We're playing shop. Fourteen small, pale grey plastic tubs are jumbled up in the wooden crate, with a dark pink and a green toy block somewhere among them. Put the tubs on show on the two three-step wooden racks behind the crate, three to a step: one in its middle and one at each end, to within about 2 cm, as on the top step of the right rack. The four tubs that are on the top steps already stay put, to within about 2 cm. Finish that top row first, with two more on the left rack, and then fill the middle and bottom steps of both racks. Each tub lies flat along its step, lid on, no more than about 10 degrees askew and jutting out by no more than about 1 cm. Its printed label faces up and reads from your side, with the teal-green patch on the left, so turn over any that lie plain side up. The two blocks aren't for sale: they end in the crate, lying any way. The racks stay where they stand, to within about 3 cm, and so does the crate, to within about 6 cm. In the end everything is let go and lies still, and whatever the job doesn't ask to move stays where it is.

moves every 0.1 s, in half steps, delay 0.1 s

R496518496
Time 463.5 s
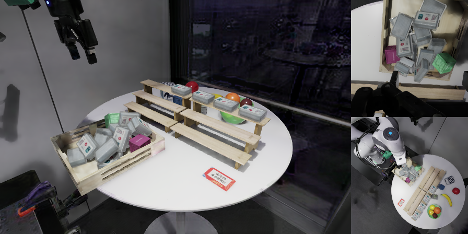C529 R436537383508599507424502564083e357461283

R491536492501500504500
R484570482504502510500
R477598478509504517500
R468624469513506524500
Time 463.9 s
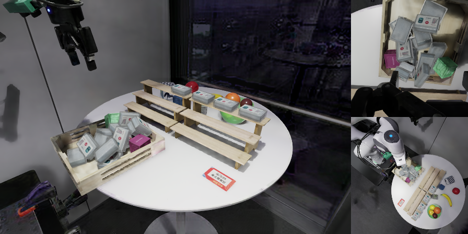C529 R435543381506600506424501565083e357461283

R464640465518508531500
R460644464518508534500
R460644467519508535500
R464630474515506531500
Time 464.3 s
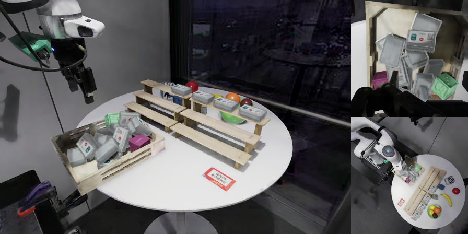C529 R430563375491599512428486568083e359460282

R470616482512506525500
R479586496507502515500
R485564507506502508500
R490536513504500504500
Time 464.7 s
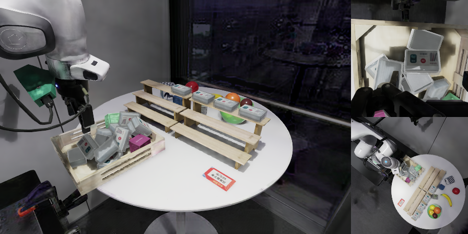C529 R426580371480597517433474570083e365459284

R495516514
R497504511
R499498510
R499498510
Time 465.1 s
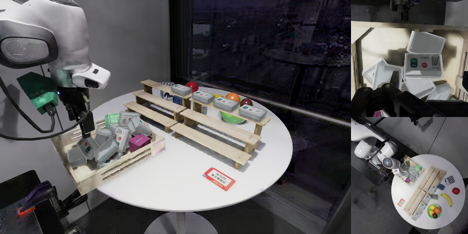C529 R425584371479597516433474570083e368458287

R499498510
R500498508
R500500506
hold
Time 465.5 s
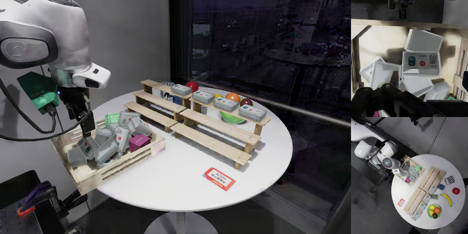C529 R425583372479596518433472569083e368458287

hold
hold
hold
R496522501
R492544503503500500500
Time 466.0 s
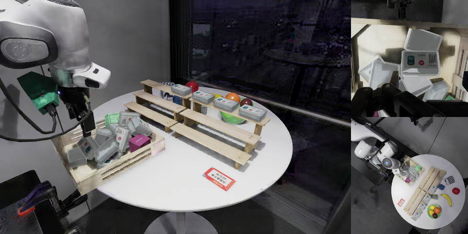C529 R425583373479596519433472569083e369458287

R486572506
R482594505504500501500
R485588505
R489574503
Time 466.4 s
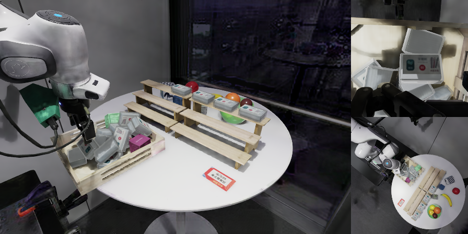C529 R422594374479595523434469568083e374457292

R494548503
R497530506500498500500
R499514507
R500504508
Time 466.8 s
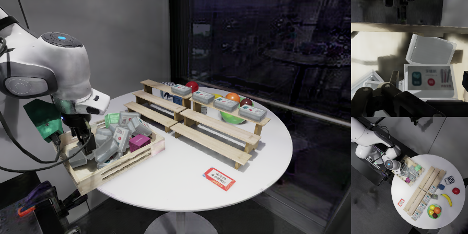C529 R421601374479595521433470568083e379456299

R500502508
R500500508
R499502507
R499502507
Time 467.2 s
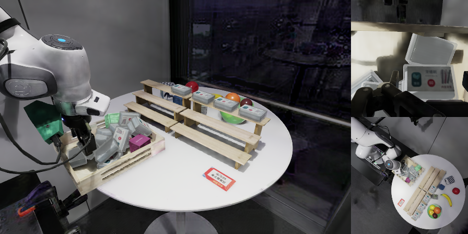C529 R421602374479595522433469568083e380456300

R500504506
R500504506
R500504506
R500504506
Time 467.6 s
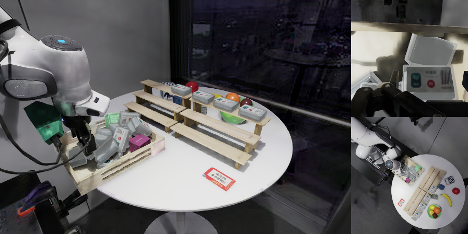C529 R421602374479595522433469568083e380456300

R500504506
R500504506
R502504507
R502504507
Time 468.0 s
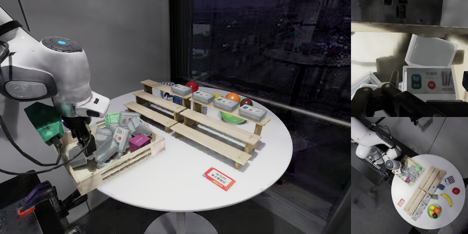C529 R421603374479595522433469568083e380456301

R502504507
R502502507
R500502508
R500502508
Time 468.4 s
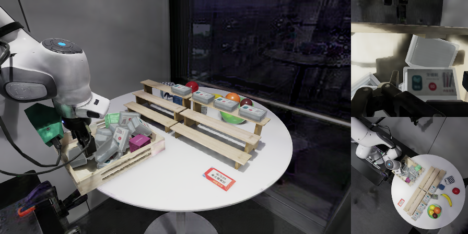C529 R421603374479595522433470568083e381456302

R500504508
R500506508
R499514510
R497520511
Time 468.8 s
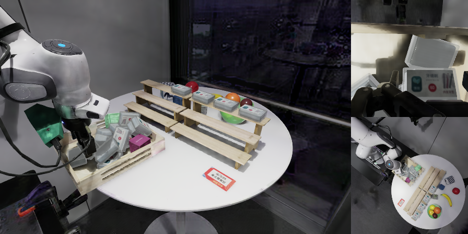C529 R420604375479595522433469568083e381456303

R496526513
R497530514
R499530516
R499528516
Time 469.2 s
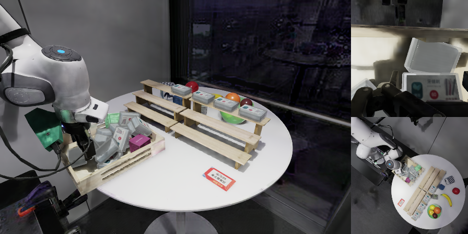C529 R419608375479595523433469568083e383456306

R502520516
R503510514
R504502513
R503498511
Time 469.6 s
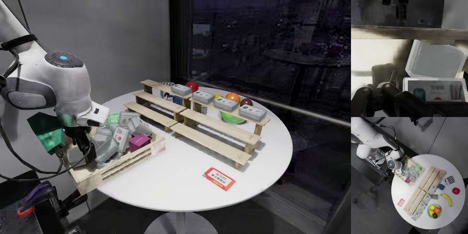C529 R419611376479595521433470568083e385457311

R503496511
R503496511
R502496510
R502498507
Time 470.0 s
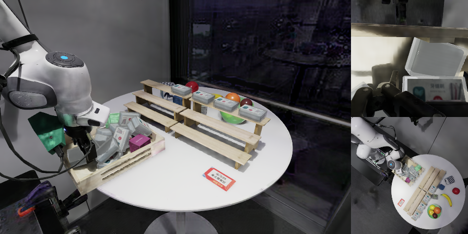C529 R419611376479595522433470568083e385457311

hold
hold
hold
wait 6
R497500500500500500460
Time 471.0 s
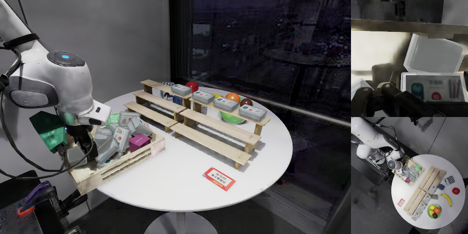C529 R420610377479595522433469568083e385457312

R497502500500500500460
R497502500500500500460
R497502500500500500460
R497502500500500500460
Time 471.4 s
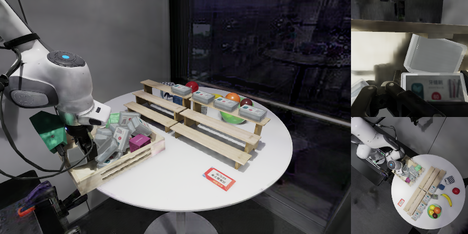C529 R420610377479595523433469568076e385457312

R497502500500500500460
hold
hold
hold
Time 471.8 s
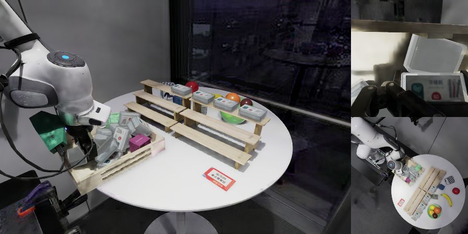C529 R420610377479595523433469568076e385457311

hold
R493486496
R487470496
R490432496
R493394496
R497358497
R507334496506504497490
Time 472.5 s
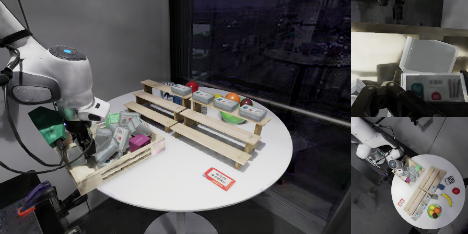C529 R417604378476595519432469567076e381457305

R513340490506506494490
R514356483505506491490
R514392480503506491490
R515420478500506492490
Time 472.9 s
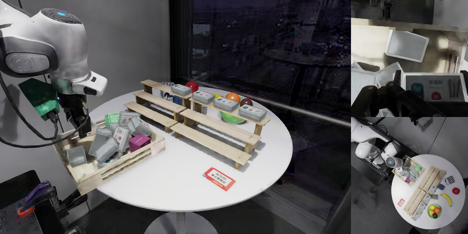C529 R417587380474594522433466566076e373457291

R517448480497506492490
R519466480496506490490
R519476480496508490490
R518478478496508490490
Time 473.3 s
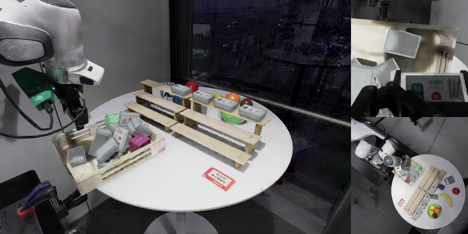C529 R417581380474594523433465565076e369458285

R518480478496508490490
R518478478496506490490
R514478483497506492490
R508480489500504494490
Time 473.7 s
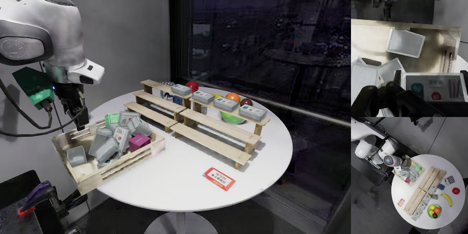C529 R419581378477595522433468567076e368458284

R503484494
R499492496
R496502496
R497506497
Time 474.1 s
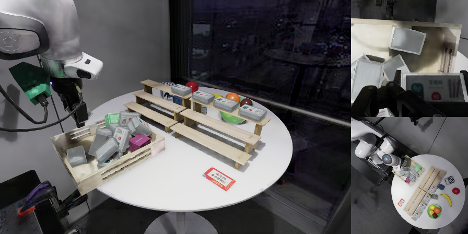C529 R420578377479595523433469568076e365459282

R499508499
R501506501
R501504504
R503502506
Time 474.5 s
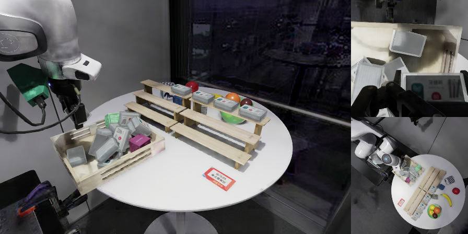C529 R419578377479595522434469568076e365459281

R503502506
R503502506
R503502506
R503502506
R521508498497502500490
R537514491496504501490
R572524477489514503490
R605532465482524505490
R639536456475536503490
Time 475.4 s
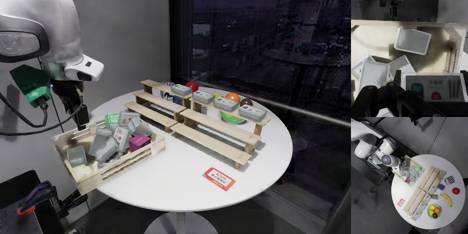C529 R423579375480596522435471570076e366459283

R656540453468546502490
R662540453466556501490
R662542456466562501490
R653542459473564508490
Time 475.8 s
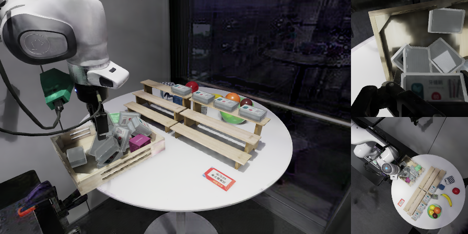C529 R446584365486598512457484589076e374457295

R649542460479564513490
R639544462486560523490
R631544459488556533490
R611546465491548544490
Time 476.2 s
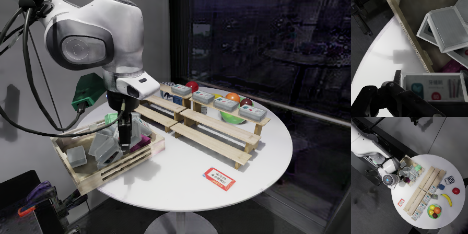C529 R463587360485599509483489598076e386457305

R600546477495544551490
R587550487498538554490
R579554493500532552490
R569558497500528550490
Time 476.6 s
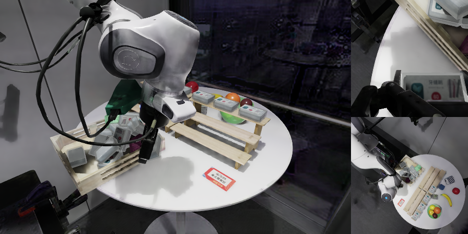C529 R477593353464593511509492599076e406463315

R561558500500524550490
R551558502501520545490
R547556503501518542490
R541554506501516537490
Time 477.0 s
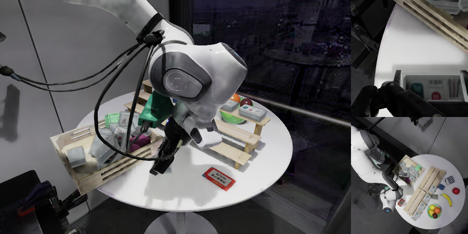C529 R483600351449585513518496598076e421472321

R534552508501514534490
R528550511502512530490
R524548512503512525490
R517544514505510518490
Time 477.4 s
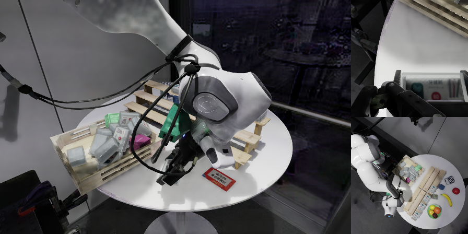C529 R487607350439578514523501597076e433482324

R513540515504508513490
R507532515504506510490
R505524518506506508490
R505516518507506507490
